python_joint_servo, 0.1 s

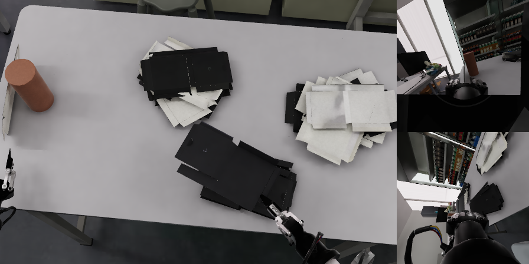R joints -109 27 40 127 127 -10 -5, 388 -160 142, 69 68 -26, -8 -28 -96, 0. L joints 110 -42 -41 -112 -31 -6 -24, 432 457 76, 96 19 -22, 12 -95 -30, 39. Camera 141 -54 1117, 36 5 -93, 14 -99 0
right.servo_j([-1.906, 0.478, 0.699, 2.215, 2.211, -0.178, -0.086])
right.gripper.move(0.000)
left.servo_j([1.919, -0.737, -0.720, -1.961, -0.542, -0.106, -0.421])
left.gripper.move(0.039)

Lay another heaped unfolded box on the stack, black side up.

right.servo_j([-1.828, 0.441, 0.666, 2.162, 2.250, -0.229, -0.101])
left.gripper.move(0.040)
